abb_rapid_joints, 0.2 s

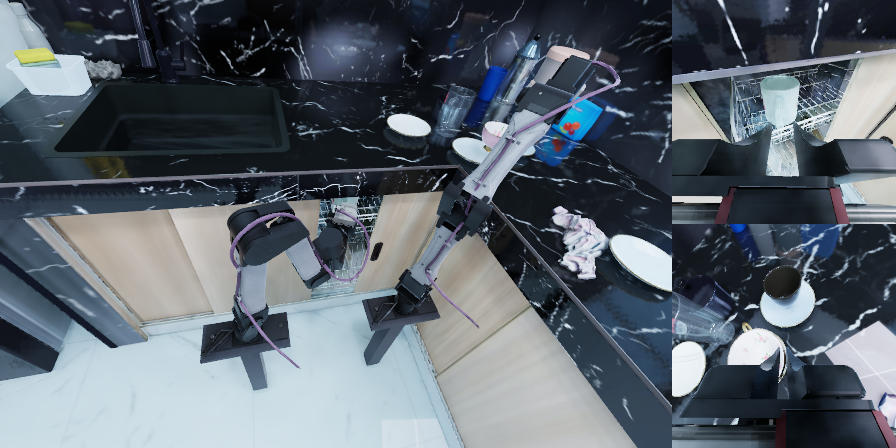R joints -59 96 144 -75 -11 6, 220 -523 98, 62 -64 -45, -77 -61 -18, 9. L joints -70 97 25 85 -46 11, 249 -79 -187, 91 -38 16, -39 -92 -1, 33. Camera -331 150 416, 65 -24 -72, -22 -97 11
T_ROB_R: MoveAbsJ [-58.8,96.1,143.8,-75.4,-11.3,5.6], vmax, fine, tool0;
T_ROB_R: g_MoveTo 8.6;
T_ROB_L: MoveAbsJ [-70.0,96.9,25.1,85.4,-46.2,10.6], vmax, fine, tool0;
T_ROB_L: g_MoveTo 33.4;

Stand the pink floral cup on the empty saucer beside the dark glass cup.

T_ROB_R: MoveAbsJ [-54.3,96.4,143.3,-75.6,-10.4,5.5], vmax, fine, tool0;
T_ROB_R: g_MoveTo 0.0;
T_ROB_L: g_MoveTo 34.2;
